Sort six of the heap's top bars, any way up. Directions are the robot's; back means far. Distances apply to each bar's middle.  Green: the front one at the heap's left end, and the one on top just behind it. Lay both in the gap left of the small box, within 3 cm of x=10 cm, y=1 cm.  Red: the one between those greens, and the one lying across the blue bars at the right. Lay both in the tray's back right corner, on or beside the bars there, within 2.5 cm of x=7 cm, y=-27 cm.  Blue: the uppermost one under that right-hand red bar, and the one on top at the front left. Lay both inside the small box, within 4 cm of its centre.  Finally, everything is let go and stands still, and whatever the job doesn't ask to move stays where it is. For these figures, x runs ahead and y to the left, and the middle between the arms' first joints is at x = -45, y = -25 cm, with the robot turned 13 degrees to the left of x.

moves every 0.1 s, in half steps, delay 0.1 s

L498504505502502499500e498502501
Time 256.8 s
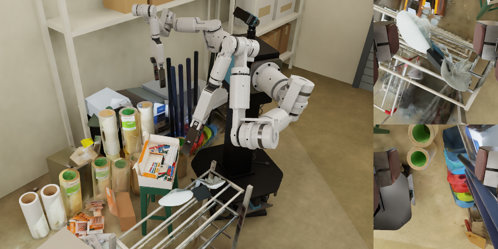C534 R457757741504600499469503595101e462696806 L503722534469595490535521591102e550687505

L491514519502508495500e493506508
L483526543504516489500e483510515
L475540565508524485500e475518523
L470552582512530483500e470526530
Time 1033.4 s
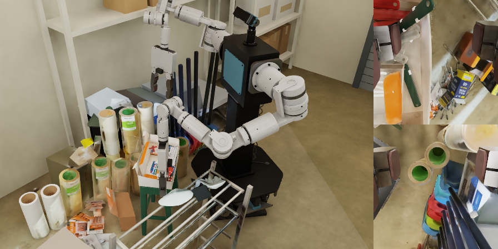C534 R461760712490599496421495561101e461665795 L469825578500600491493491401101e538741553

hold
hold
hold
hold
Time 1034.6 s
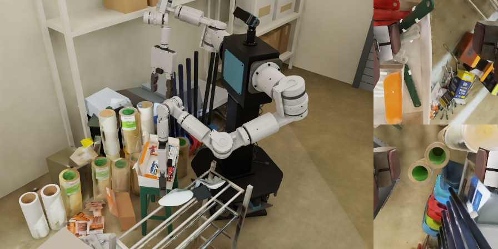C534 R461760712490599496421495561101e461665795 L469825578500600491493491401101e538741553

hold
hold
hold
hold
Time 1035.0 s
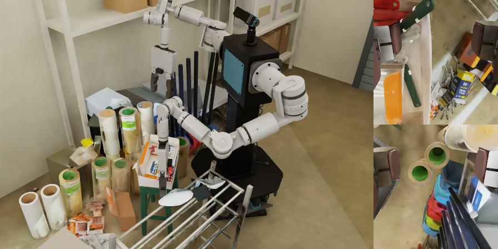C534 R461760712490599496421495561101e461665795 L469825578500600491493491401101e538741553

hold
hold
hold
hold
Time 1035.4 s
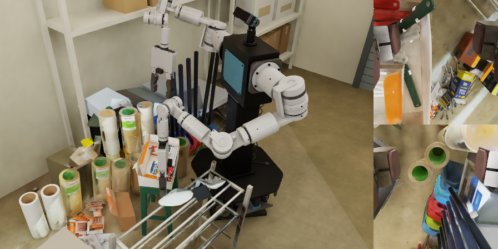C534 R461760712490599496421495561101e461665795 L469825578500600491493491401102e538741553

hold
hold
hold
hold
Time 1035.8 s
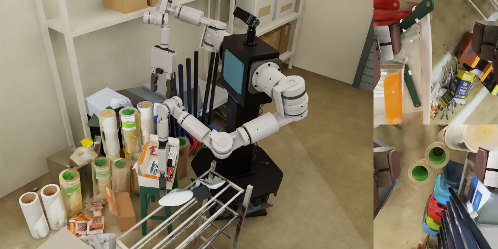C534 R461760712490599496421495561101e461665795 L469825578500600491493491401101e538741553

hold
hold
hold
hold
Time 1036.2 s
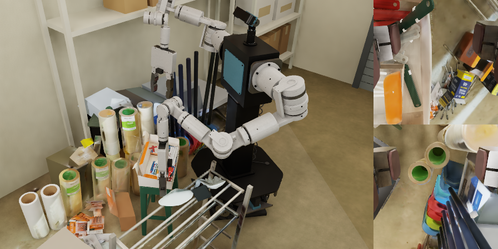C534 R461760712490599496421495561101e461665795 L469825578500600491493491401102e538741553

hold
hold
hold
hold
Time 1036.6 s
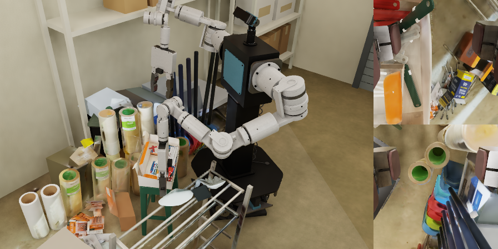C534 R461760712490599496421495561101e461665795 L469825578500600491493491401101e538741553

hold
hold
hold
hold
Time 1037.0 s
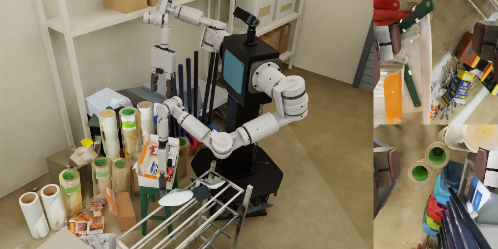C534 R461760712490599496421495561101e461665795 L469825578500600491493491401101e538741553

hold
hold
hold
hold
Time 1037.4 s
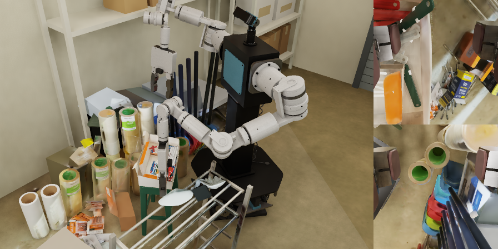C534 R461760712490599496421495561101e461665795 L469825578500600491493491401101e538741553

hold
hold
hold
hold
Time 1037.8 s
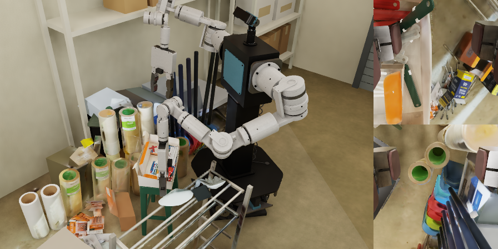C534 R461760712490599496421495561101e461665795 L469825578500600491493491401101e538741553

hold
L501500497
hold
L503500496
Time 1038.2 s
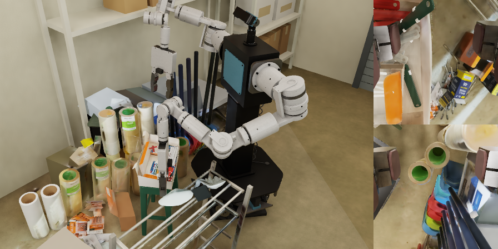C534 R461760712490599496421495561101e461665795 L470825578500600491493491401101e538741553

L502500495
L500500496
L501500493
L502500495
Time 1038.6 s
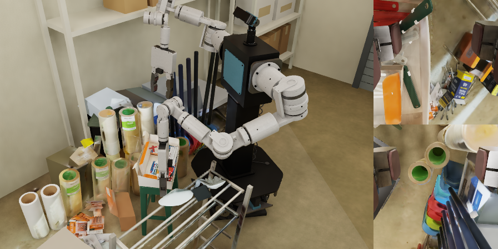C534 R461760712490599496421495561101e461665795 L470826577500600491493491401101e538741553

L502500495
L502500495
L502500495
L500500496
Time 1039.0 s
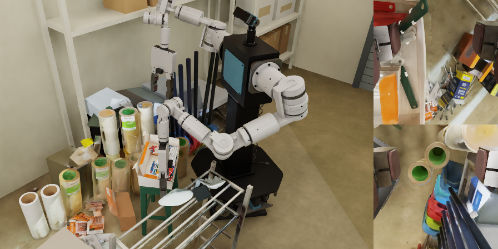C534 R461760712490599496421495561101e461665795 L470825576500600491493491401101e539741552

L500500496
L502500495
L502500495
L502500495
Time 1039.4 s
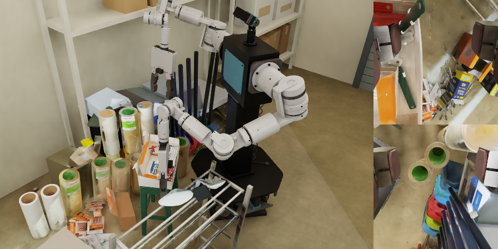C534 R461760712490599496421495561101e461665795 L470825575500600491493491401101e539742551

L500498496
L502498495
L502498495
L502500495
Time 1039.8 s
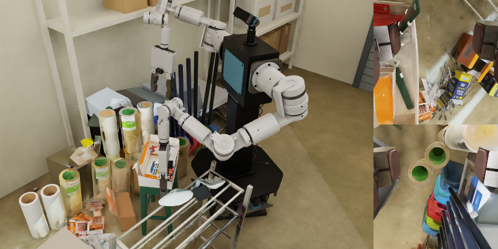C534 R461760712490599496421495561101e461665795 L471825574500600491493491401102e539742551

L502500495
L502498495
hold
hold
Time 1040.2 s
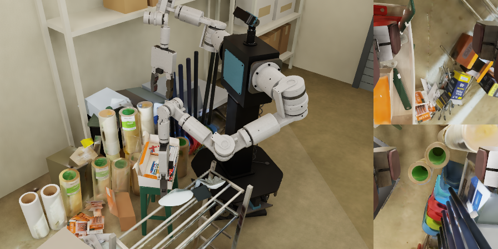C534 R461760712490599496421495561101e461665795 L471825573500600491493491401101e539742550

L500500496
L502500495
L502498495
L502498495
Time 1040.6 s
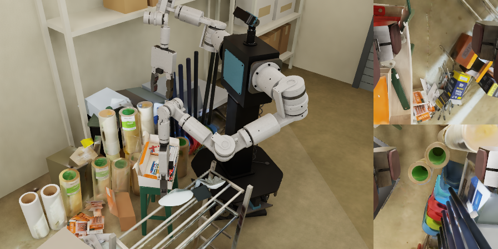C534 R461760712490599496421495561101e461665795 L471825573500600491493491401101e540742550

L503498496
L503498496
L501500497
L500500496
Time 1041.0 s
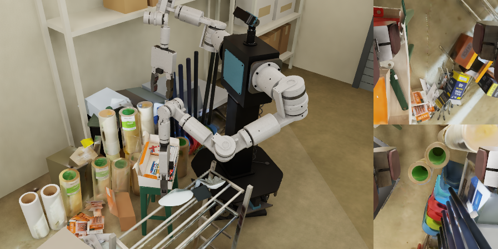C534 R461760712490599496421495561101e461665795 L471825572500600491493491401101e540742549

L502498495
L502498495
L500500496
L500500496
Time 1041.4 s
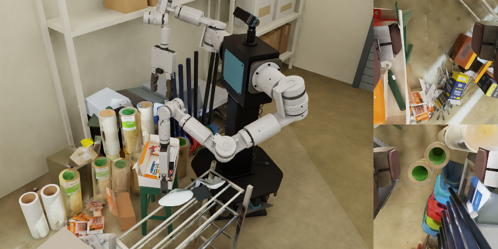C534 R461760712490599496421495561101e461665795 L472824571500600491493491401101e540742548

L502498495
hold
hold
hold
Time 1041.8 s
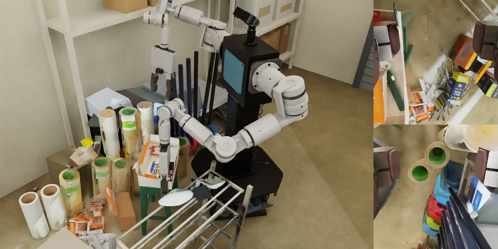C534 R461760712490599496421495561101e461665795 L472824571500600491493491401101e540742548

hold
hold
hold
hold
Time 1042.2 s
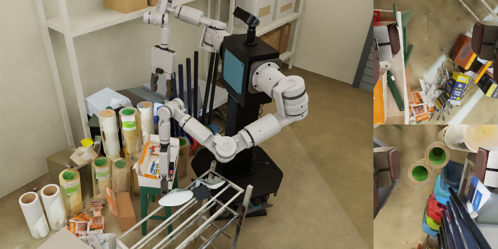C534 R461760712490599496421495561101e461665795 L472824571500600491493491401101e540742548

hold
hold
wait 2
L502474523509500500500
L507448548520500500500
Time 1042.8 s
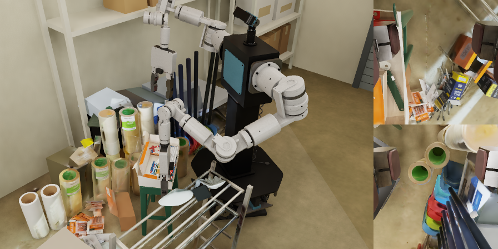C534 R461760712490599496421495561101e461665795 L472823572500600492493492401101e540742548

L505460535517500499500
L509484514509498500500
L510496507506498499500e506498475
L510498507e505494473
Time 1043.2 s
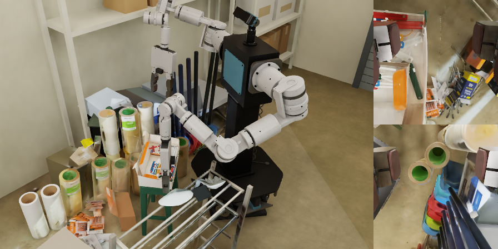C534 R461760712490599496421495561101e461665795 L474817577501600502493502400101e540741546

L507496501503500501500
L506496504504500500500
L508498503
L506498504504500500500
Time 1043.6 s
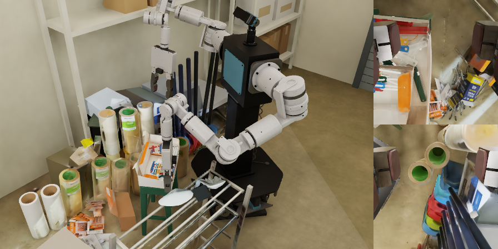C534 R461760712490599496421495561101e461665795 L476816578501600505493505400101e541740543

L504498505
L505498502
L506498504503500501500e504496485
L506498504e503496483
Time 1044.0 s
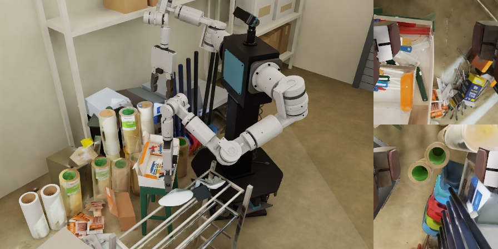C534 R461760712490599496421495561101e461665795 L477816579501600507494507400101e542741542

L504500498502500499500
L503498501
L504498503
L504498503502500499500
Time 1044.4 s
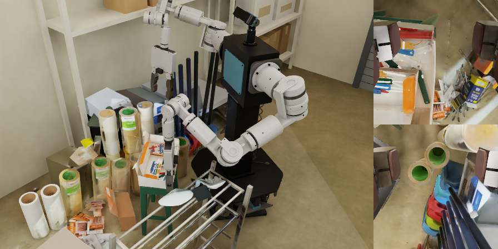C534 R461760712490599496421495561101e461665795 L478816579501600508493508401101e543741540

L504498503
L504498503503500501500
L504500503
L505500502504500498500
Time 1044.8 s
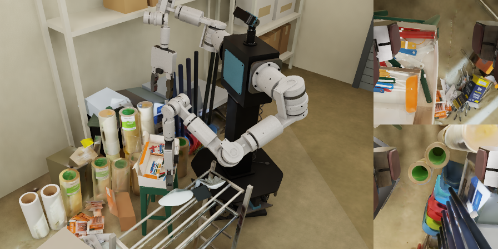C534 R461760712490599496421495561101e461665795 L478815580501600510493510401101e543741539

L504498503e503496488
L503498501
hold
hold
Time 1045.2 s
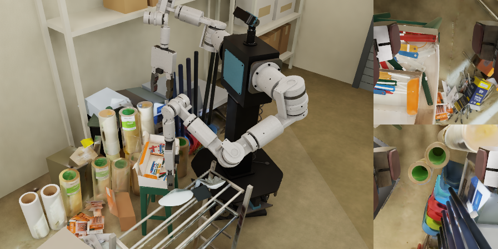C534 R461760712490599496421495561101e461665795 L480815580502599511493511401101e544741538

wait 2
L500502500501500502471
L500504500501500502471
L500504500500500500506
hold
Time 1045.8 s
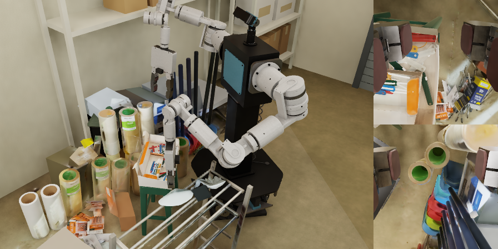C534 R461760712490599496421495561101e461665795 L480815580502599511493512401072e544741537

hold
hold
hold
hold
